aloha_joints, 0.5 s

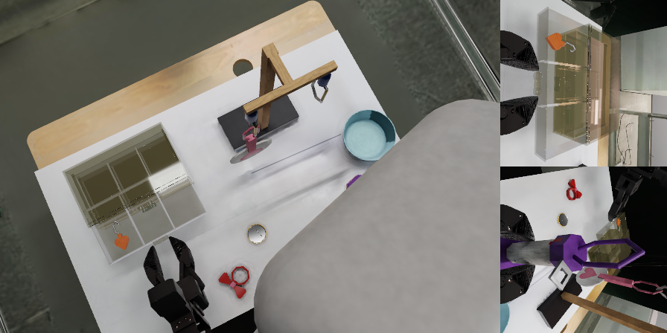R joints 50 -59 16 -103 -7 -27 9, 150 -194 168, 46 71 -54, 86 -49 10, 30. L joints 21 44 -54 -95 37 -25 46, 239 223 89, 82 3 -57, 4 -100 0, 34. Camera 157 65 1023, 16 -8 -98, -44 -90 0
[0.373, 0.776, -0.947, -1.664, 0.647, -0.437, 0.808, 0.37, 0.878, -1.035, 0.288, -1.806, -0.126, -0.477, 0.160, 0.32]

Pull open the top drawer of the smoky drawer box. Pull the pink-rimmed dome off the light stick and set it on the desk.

[0.391, 0.776, -0.952, -1.658, 0.635, -0.457, 0.813, 0.00, 0.909, -1.030, 0.161, -1.866, 0.827, -0.442, -0.191, 0.00]
